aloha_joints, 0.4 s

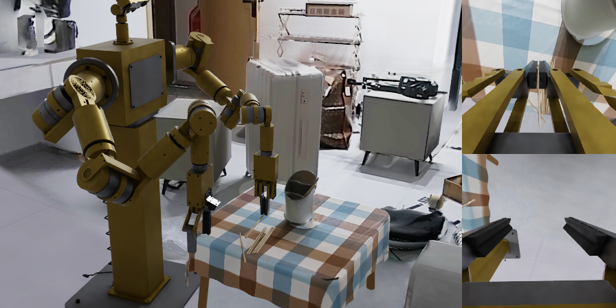R joints -49 41 85 -99 56 135 27, 424 -461 219, -3 0 -100, 2 -100 0, 91. L joints 23 102 -21 -41 -56 90 -151, 449 98 68, 0 0 -100, 100 -6 0, 3. Camera 934 -1617 943, -32 88 -34, 94 34 0
[0.399, 1.775, -0.363, -0.715, -0.973, 1.564, -2.637, 0.03, -0.847, 0.719, 1.486, -1.722, 0.985, 2.351, 0.472, 1.00]

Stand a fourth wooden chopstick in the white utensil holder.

[0.385, 1.785, -0.339, -0.751, -0.962, 1.608, -2.631, 0.00, -0.847, 0.719, 1.486, -1.722, 0.985, 2.351, 0.472, 1.00]
